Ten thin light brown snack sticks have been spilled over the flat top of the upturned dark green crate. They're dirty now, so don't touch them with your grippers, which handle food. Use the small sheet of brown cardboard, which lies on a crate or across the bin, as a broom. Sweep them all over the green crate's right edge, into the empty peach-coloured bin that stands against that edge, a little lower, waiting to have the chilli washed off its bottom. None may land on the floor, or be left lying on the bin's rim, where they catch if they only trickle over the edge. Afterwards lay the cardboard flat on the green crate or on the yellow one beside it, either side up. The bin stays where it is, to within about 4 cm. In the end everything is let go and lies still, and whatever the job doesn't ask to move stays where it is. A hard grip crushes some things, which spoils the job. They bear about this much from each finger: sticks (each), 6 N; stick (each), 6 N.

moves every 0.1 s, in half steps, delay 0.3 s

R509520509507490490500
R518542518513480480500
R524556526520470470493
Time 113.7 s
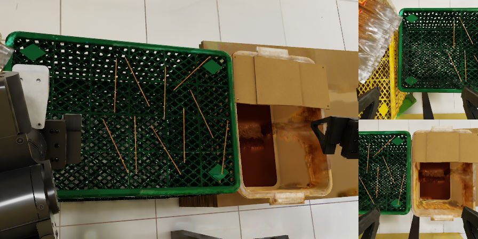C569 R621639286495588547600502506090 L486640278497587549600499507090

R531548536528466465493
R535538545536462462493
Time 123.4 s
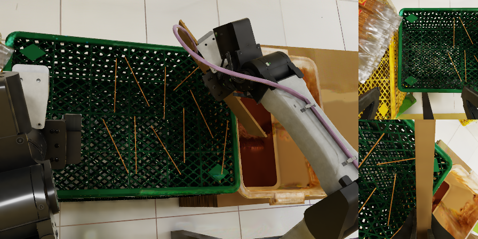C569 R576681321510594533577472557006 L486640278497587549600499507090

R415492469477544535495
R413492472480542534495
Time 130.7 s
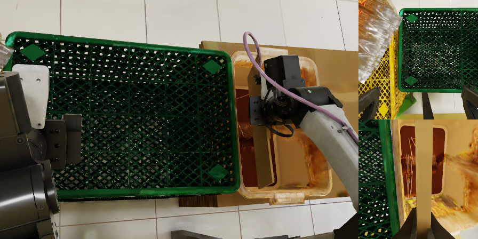C569 R616689305529594519595470504006 L486640278497587549600499507090

R521466495490496493500
R516488482488498493500
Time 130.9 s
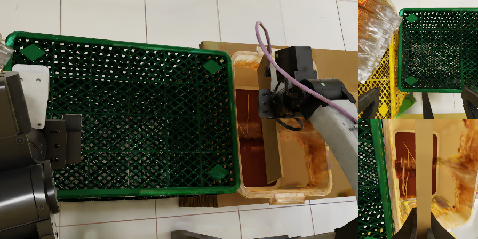C569 R618679311530592524595468502006 L486640278497587549600499507090

R515490485489498494500
R515484492494498495500
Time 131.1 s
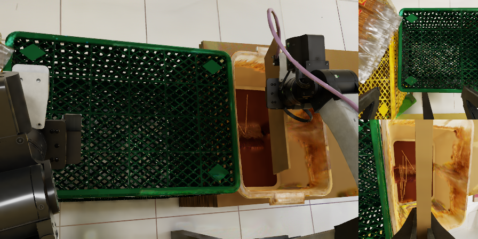C569 R618678312531592524595468503006 L486640278497587549600499507090

R514482496498498495500
R513482498
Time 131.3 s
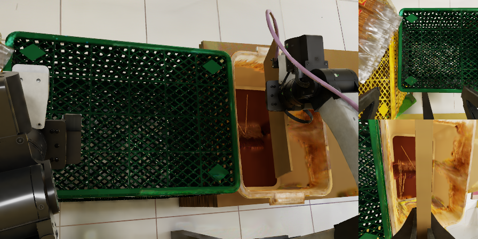C569 R618679310531593520594467504006 L486640278497587549600499507090

R508488497
R504490500
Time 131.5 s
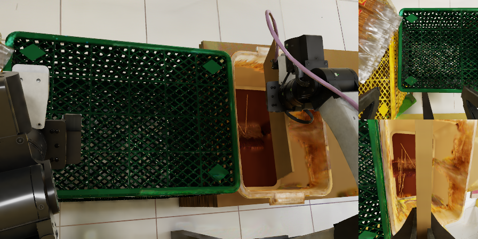C569 R619678310532593519594467505006 L486640278497587549600499507090

R502492501
R502494501
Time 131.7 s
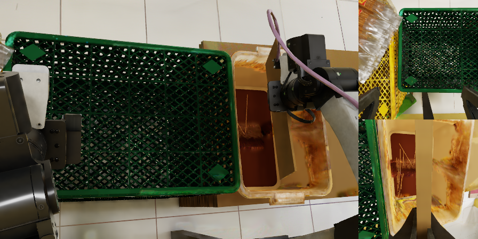C569 R620677310533593519594466506006 L486640278497587549600499507090

R499494502
R499494502
